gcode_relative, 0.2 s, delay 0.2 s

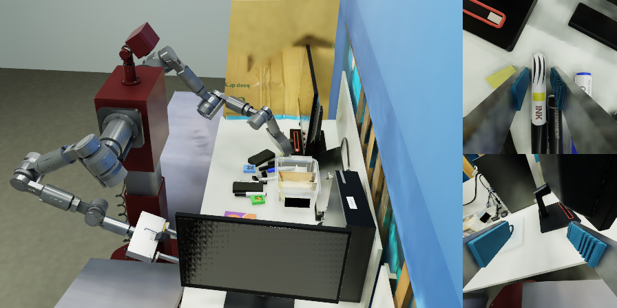R 227 -385 163, 93 0 -36, -12 -94 -32, 74. L 573 377 19, 37 19 -91, 47 -88 1, 29. Camera 503 -1498 1314, -9 82 -56, 99 10 0

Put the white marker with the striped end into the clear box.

T2 G91 G1 X-0.6 Y-0.4 Z5.3 A0.0 B0.0 C0.0 S0.0
